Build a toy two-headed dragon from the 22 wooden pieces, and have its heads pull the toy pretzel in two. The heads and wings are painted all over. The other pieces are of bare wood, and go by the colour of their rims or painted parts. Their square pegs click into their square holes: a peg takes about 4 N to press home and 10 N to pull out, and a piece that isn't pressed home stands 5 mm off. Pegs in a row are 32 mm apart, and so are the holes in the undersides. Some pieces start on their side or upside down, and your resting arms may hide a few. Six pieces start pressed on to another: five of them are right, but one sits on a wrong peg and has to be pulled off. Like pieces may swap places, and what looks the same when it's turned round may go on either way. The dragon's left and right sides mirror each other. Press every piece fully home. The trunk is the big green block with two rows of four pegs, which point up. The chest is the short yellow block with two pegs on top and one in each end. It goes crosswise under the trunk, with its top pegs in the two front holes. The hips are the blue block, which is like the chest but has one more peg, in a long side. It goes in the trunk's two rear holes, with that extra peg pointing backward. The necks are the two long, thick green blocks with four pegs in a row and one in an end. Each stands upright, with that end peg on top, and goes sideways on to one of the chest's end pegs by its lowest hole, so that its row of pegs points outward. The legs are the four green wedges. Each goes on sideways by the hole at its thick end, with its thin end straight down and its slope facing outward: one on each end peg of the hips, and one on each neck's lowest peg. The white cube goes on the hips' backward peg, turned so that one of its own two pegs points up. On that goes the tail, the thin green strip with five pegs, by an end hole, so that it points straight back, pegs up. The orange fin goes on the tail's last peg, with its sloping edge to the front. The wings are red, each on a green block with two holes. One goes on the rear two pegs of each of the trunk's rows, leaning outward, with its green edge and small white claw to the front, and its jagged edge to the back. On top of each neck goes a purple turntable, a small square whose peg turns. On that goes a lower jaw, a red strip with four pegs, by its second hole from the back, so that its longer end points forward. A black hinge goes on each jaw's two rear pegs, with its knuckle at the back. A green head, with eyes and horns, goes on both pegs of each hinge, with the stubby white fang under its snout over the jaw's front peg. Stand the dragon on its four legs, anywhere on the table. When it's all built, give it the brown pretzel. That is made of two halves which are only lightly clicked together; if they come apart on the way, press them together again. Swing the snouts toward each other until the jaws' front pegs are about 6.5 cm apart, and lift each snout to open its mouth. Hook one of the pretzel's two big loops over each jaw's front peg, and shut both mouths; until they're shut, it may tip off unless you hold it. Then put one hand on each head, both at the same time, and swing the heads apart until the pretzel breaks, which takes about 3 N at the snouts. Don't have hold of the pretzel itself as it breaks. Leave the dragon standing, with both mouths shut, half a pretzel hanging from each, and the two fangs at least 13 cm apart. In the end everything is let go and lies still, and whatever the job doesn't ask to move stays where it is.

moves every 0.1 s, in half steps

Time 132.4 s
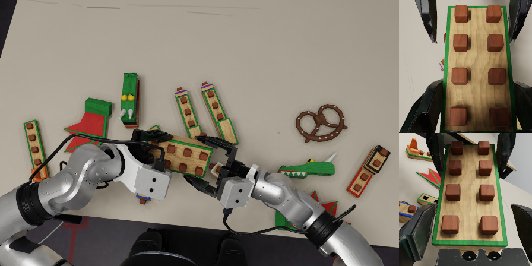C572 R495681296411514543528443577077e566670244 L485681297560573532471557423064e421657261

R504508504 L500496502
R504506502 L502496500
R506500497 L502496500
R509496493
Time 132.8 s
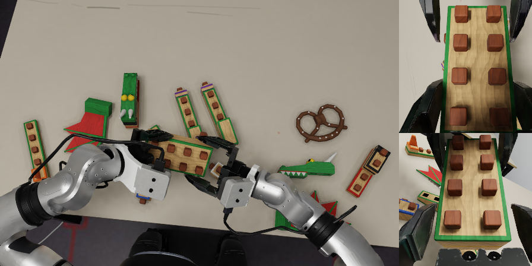C572 R496682296411516544528444578077e567669243 L486680297561572533471558424064e420657261

R516484480 L500500500
R519472472 L500502498498500500490
R515470472 L491532487479500496490
R510476477 L481562476461498492490
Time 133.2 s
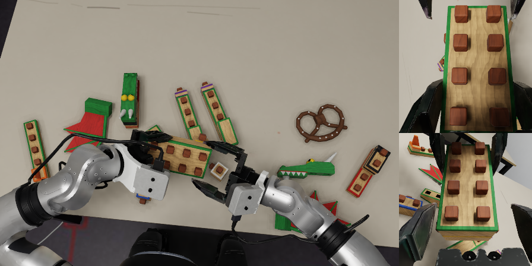C572 R500679292412517544528443578077e569665239 L484683296561574528472554420064e420659260

R504488485502498502500 L474592467444498488490
R501494494 L474600463442498484490
R500498498 L476600464440500484490
R500500500500500498500 L478588468440500486490
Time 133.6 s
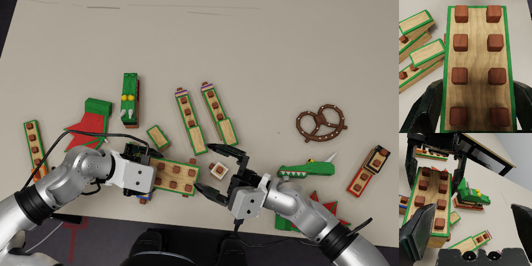C572 R500678291412516544528443578077e569664238 L479701290566575504478524406064e417665257

L487574475447502490490
R500502500 L487568477451502493490
L494548485469502495490
L497530488484500498490
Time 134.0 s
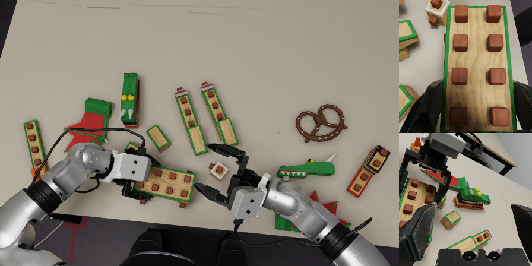C572 R500678291412517544528443578077e569664238 L477711288569572488479503402064e419670258

L501512490494502499490
L503506492
L503502494
L503502492
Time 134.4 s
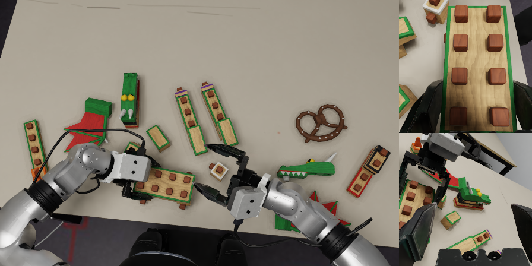C572 R500678291412517544528443578077e569664238 L477713288569571487480501402064e419671259

L503500492
L503500492
L503500494
L504500496
L502500496
